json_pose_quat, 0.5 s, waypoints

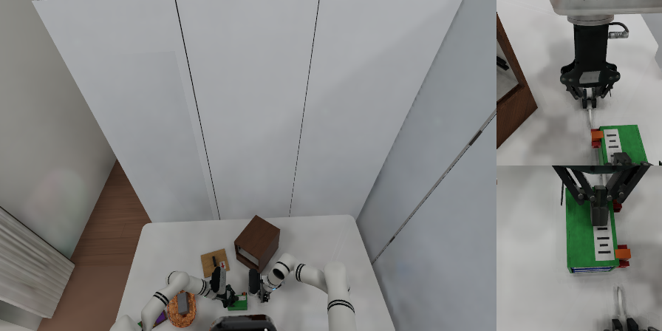R 322 -71 13, 1 25 -97, 100 0 0, 9. L 299 44 61, -1 -62 -78, -100 2 0, 0. Camera -48 -35 1271, 69 -1 -72, -4 -100 -3
{"right": {"position": [0.322, -0.071, 0.013], "rotation": [0.086, -0.702, -0.701, -0.090], "gripper": 0.009}, "left": {"position": [0.299, 0.044, 0.061], "rotation": [0.234, 0.663, -0.673, 0.231], "gripper": 0.000}}

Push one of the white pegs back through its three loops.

{"right": {"position": [0.322, -0.072, 0.022], "rotation": [0.085, -0.702, -0.701, -0.089], "gripper": 0.000}, "left": {"position": [0.298, 0.046, 0.058], "rotation": [0.232, 0.664, -0.674, 0.227]}}
